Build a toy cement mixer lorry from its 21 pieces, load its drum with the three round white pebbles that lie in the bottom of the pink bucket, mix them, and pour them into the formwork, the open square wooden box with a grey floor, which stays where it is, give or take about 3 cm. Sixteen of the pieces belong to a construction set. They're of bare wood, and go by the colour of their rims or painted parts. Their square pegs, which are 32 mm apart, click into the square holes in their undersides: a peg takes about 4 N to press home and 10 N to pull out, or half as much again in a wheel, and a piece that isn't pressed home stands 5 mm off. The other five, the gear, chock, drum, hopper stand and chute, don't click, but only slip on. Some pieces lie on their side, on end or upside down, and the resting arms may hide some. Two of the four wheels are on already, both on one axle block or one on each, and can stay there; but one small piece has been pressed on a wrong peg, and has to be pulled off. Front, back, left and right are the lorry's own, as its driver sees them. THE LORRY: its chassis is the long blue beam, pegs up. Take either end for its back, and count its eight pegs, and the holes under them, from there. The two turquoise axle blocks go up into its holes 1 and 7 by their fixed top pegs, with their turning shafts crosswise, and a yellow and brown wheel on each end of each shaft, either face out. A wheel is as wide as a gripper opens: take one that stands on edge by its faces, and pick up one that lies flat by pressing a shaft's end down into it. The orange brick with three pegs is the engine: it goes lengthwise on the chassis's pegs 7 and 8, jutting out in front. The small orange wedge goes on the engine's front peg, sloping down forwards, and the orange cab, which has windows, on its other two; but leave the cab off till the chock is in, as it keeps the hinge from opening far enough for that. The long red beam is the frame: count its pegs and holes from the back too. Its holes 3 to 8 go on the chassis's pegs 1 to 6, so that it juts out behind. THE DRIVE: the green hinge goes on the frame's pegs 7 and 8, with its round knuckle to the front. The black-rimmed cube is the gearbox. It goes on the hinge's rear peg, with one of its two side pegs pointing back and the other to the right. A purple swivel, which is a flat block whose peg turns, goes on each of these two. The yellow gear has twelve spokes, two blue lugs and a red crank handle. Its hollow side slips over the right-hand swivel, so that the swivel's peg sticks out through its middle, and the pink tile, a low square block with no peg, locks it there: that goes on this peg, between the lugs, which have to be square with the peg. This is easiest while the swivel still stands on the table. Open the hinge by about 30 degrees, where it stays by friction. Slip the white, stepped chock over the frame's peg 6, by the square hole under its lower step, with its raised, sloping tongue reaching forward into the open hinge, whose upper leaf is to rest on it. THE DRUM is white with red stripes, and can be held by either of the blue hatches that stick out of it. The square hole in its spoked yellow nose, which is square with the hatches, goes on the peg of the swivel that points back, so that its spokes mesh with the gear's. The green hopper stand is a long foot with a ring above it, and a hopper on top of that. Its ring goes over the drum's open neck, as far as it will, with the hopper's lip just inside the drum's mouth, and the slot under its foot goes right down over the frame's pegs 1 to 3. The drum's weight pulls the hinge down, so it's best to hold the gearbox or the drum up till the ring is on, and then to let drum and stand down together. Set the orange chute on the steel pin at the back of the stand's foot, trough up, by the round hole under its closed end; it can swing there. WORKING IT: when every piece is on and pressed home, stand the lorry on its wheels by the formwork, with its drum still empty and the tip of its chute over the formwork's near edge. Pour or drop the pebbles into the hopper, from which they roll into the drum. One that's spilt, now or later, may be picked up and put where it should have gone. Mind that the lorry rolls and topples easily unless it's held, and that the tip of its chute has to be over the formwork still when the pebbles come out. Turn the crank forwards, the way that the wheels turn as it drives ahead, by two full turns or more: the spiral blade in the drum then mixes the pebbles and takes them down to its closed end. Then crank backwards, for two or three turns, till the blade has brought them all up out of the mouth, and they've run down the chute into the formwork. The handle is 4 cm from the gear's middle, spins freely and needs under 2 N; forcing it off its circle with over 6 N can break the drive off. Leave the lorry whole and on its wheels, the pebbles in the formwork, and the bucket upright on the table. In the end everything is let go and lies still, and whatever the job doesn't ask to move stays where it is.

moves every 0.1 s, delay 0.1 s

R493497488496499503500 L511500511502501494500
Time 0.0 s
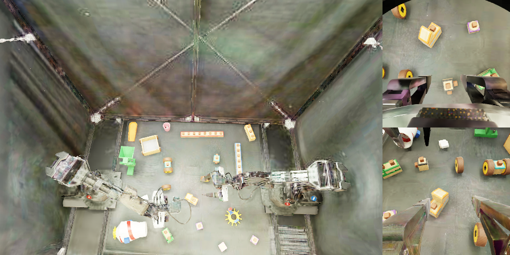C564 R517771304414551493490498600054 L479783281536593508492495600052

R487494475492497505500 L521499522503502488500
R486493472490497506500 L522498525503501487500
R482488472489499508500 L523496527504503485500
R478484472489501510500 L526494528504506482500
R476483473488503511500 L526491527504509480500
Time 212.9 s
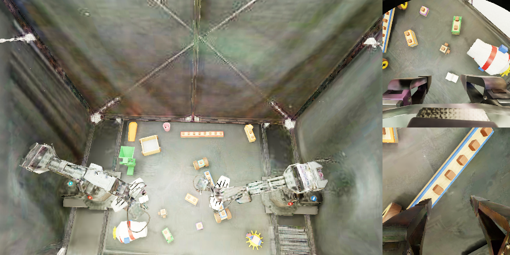C564 R538789303498597524547480586050 L451756287528595490572485567051

R492495510502521510500
R493496510502521510500
R493496510501521510500
R493495509501520510500
R493495510501520510500
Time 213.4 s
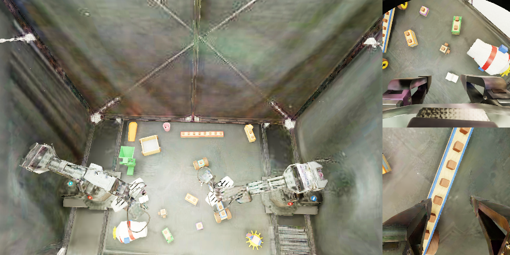C564 R537790306496596528574485565050 L451756287528595490572485567051

R492495509502520510500
R492495510502521510500
R493497510501519510500
R493499510501518509500
R494502509501512507500
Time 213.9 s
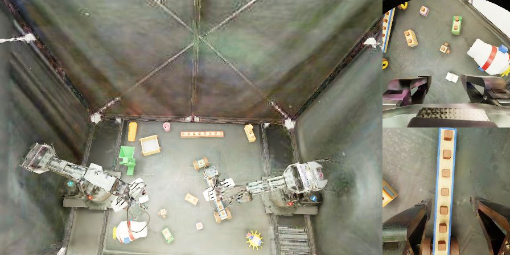C564 R536790309493595532592494538050 L451756287528595490572485567051

R494504508501506504500
R494504507501502503500
R494504507500502503500
R495504508500502503500
R495504508500502503500
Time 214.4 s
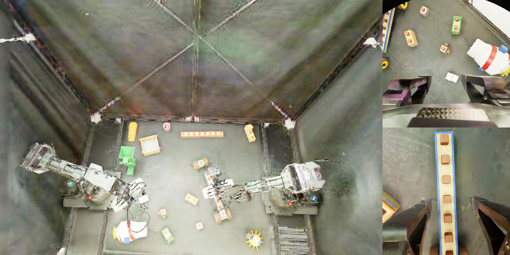C564 R535794311493594532595496532050 L451756287528595490572485567051

R495501506
R496498504
R496497504
R496496504
R496496504
R496496504
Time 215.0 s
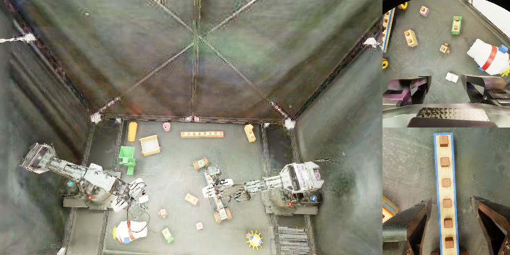C564 R535795311492594532595497532050 L451756287528595490572485567051

R496496503
R497497502
R498497500
R497497500
R498497499
R498497499
R498497499
R498497499
R497497499
R499498499
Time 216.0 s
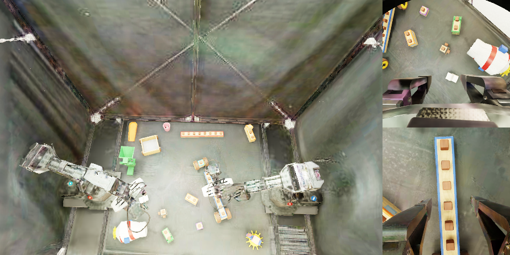C564 R534795312491594533595498531050 L451756287528595490572485567051

hold
hold
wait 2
R499506502
R498511504
R499517505
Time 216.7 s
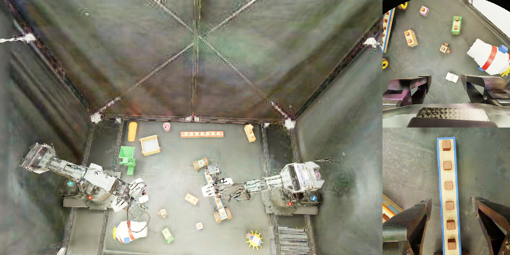C564 R533794312489594532595500532050 L451756287528595490572485567051

R502522507
R503523508501500497500
R506523507501500496500
R506520506501500496500
R506515504500501496500
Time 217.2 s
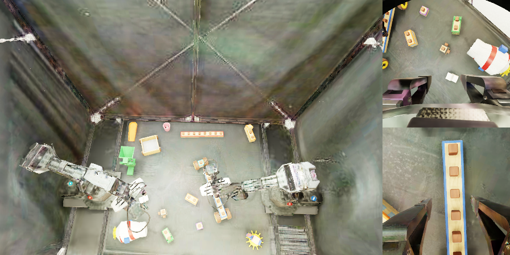C564 R531799314488594533595501532050 L451756287528595490572485567051

R507515504500501496500
R506516504500500497500
R506517504
R507517505500500497500
R507514504500501497500
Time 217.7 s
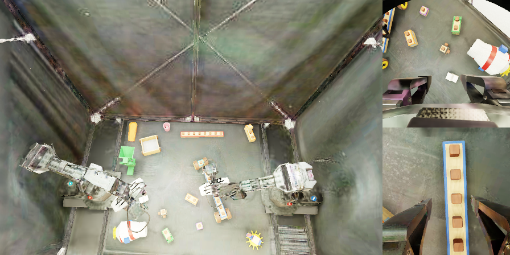C564 R531803315488594532595501533050 L451756287528595490572485567051

R508512503501501496500
R508510503501501496500
R507509502500500497500
R507509501500500497500
R507509502500500497500
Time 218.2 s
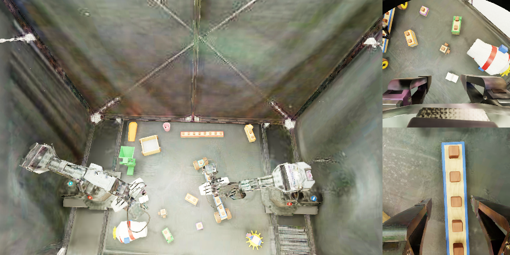C564 R531804315489594533595500532050 L451756287528595490572485567051

R506507502
R505505501
R503502500
R502502500
hold
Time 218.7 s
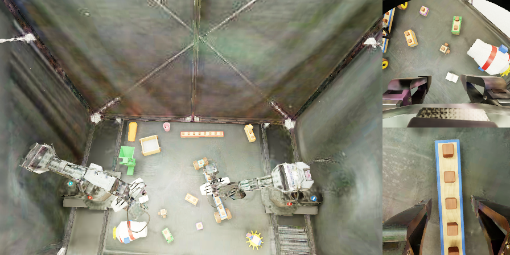C564 R533805316491594533595498532050 L451756287528595490572485567051

hold
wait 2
R500499500500500500460
R499499500500500500460
R499499500500500500463
R500500500500500500470
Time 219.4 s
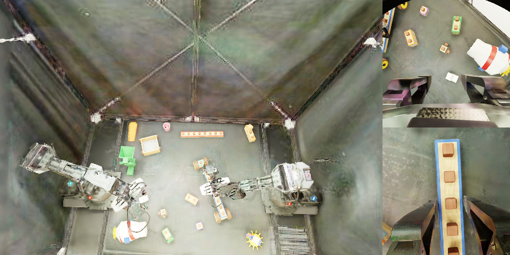C564 R533806316491594533595498532031 L451756287528595490572485567051

R499500500500500500470
R499499500500500500470
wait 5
R499492499505500502490
R499483498510500504490
R499477497514499505490
R499474495514498506490
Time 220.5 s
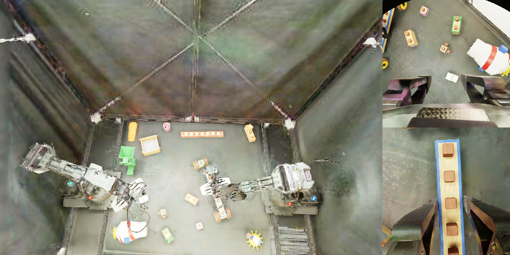C564 R533803316491591540595497530031 L451756287528595490572485567051

R500475498514498506490
R500477501513499506490
R499483503508499504490
R499489505504499503490
R497492507502500503490
